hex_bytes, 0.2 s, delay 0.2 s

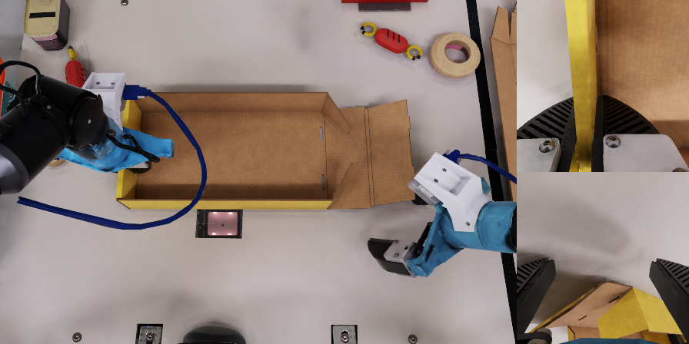R 202 660 109, -46 87 18, -67 -21 -72, 95. L -201 660 195, 1 100 7, 100 -1 0, 10. Camera 834, -1 96 27, 100 1 0

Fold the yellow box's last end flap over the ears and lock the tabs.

8017E87EB800800800007800800800800800800FFF
